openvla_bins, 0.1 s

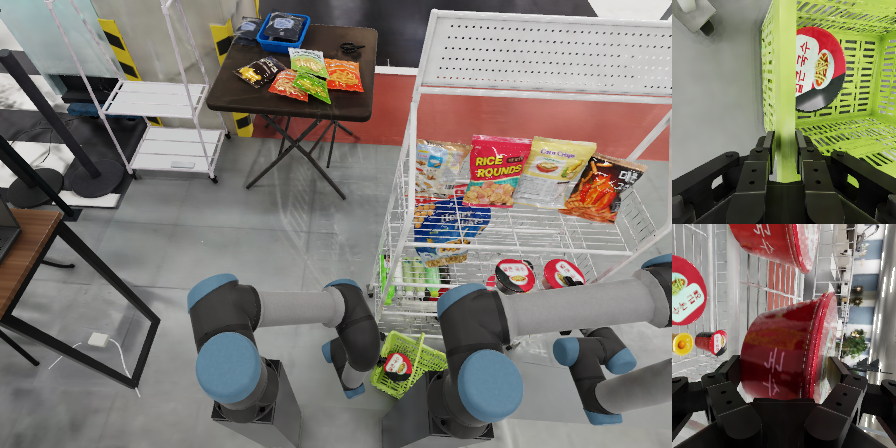R 763 215 1256, -6 -58 82, 0 -82 -58, 72. L 174 597 1607, 32 66 68, 84 14 -53, 17. Camera 1849, 2 -56 -83

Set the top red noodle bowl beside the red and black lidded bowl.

128 128 129 128 128 128 97 128 128 128 128 128 128 1
